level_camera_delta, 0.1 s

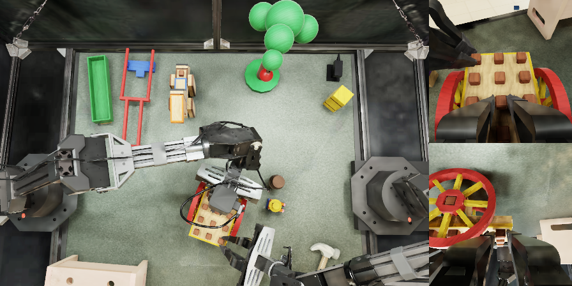R 21 760 -132, -66 71 24, -33 1 -94, 13. L 6 758 -55, -30 63 -71, -93 -1 38, 12. Camera 861, 0 99 15, 100 0 0

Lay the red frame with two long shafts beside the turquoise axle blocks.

R500499498500500500487 L500500500500500501512
